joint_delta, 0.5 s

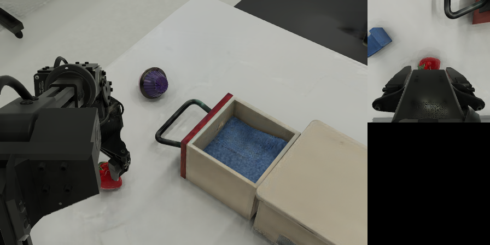R joints 41 14 24 0 51 39, 234 198 62, 0 0 -100, 1 -100 0, 51. Camera 19 -123 619, 48 39 -79, 63 -77 0

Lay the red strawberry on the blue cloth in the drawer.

R500527510500467500500
